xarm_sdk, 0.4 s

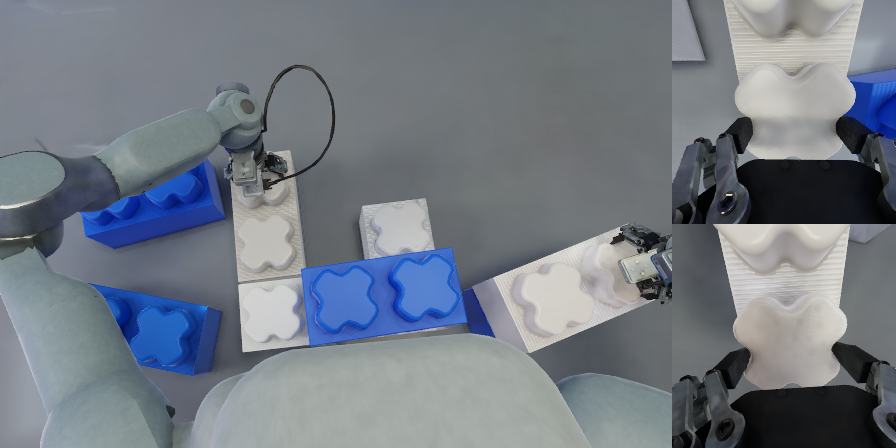R 194 -537 327, 0 1 -100, 96 28 0, 101. L 491 158 179, -1 0 -100, -3 100 0, 90. Camera 109 18 1205, 25 -2 -97, -9 -100 0
right.set_servo_cartesian([193.7, -537.0, 327.3, 180.0, -0.5, 106.0])
right.set_gripper_position(843)
left.set_servo_cartesian([490.8, 158.2, 179.3, 179.9, -0.7, -178.0])
left.set_gripper_position(759)

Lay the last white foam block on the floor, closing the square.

right.set_servo_cartesian([193.6, -536.6, 321.2, 180.1, -0.6, 106.0])
right.set_gripper_position(850)
left.set_servo_cartesian([487.8, 157.9, 173.1, 179.9, -0.9, -178.0])
left.set_gripper_position(505)
